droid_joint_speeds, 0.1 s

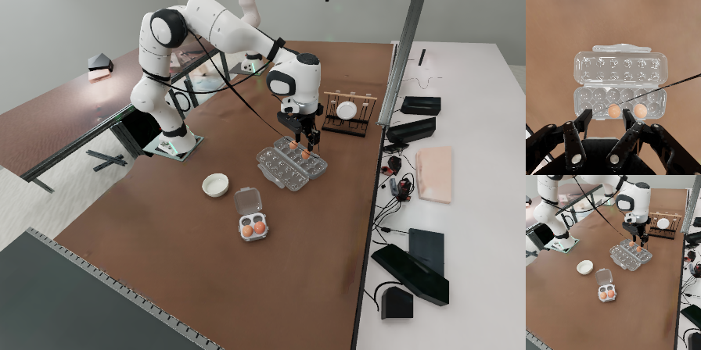R joints 22 34 -18 -94 13 124 118, 678 92 123, -1 3 -100, -88 47 2, 62. Camera 867 -589 752, -35 56 -76, 90 42 -11

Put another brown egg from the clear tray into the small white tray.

[0.04, 0.14, 0.05, 0.02, 0.03, 0.11, 0.02, 0.10]
